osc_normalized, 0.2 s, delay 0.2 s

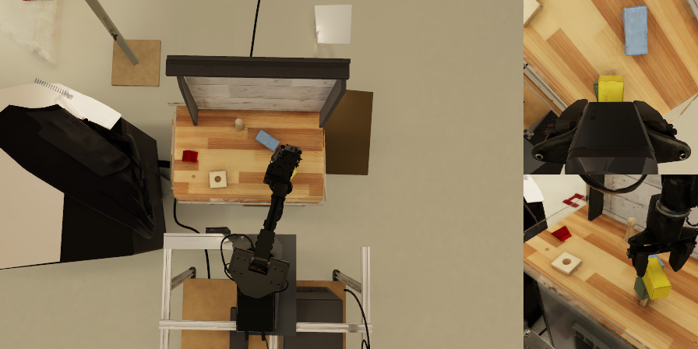R 247 -67 102, 2 0 -100, 78 -62 2, 46. Camera 98 -7 1287, 11 0 -99, 2 -100 0

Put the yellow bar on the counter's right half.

[-0.001, 0.004, -0.040, -0.010, 0.006, -0.002, -0.85]
